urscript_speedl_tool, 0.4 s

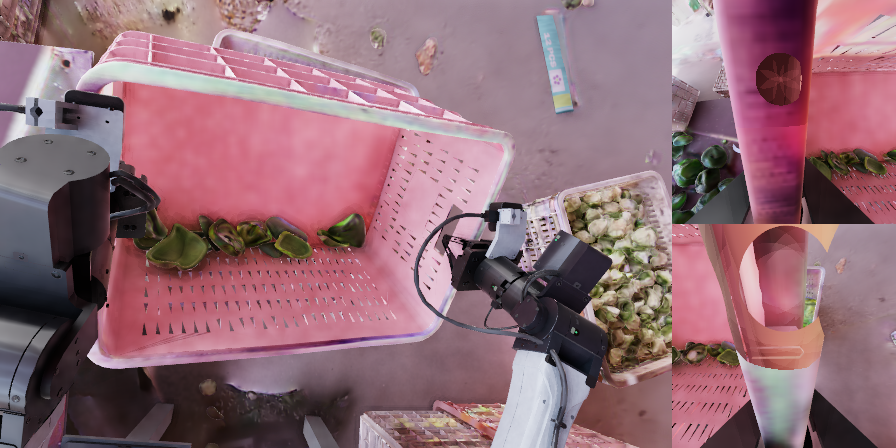R 319 609 93, -23 78 59, 97 25 5, 15. L -160 451 144, -17 65 74, 98 21 3, 16. Camera 850, 20 96 18, 98 -20 0

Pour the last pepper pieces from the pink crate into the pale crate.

speedl(in_tool([0.018, -0.001, 0.016, 0.02, 0.04, -0.02]), a=5) # right
rq_move(255) # right
speedl(in_tool([0.012, -0.003, 0.003, 0.02, 0.05, -0.01]), a=5) # left
rq_move(255) # left
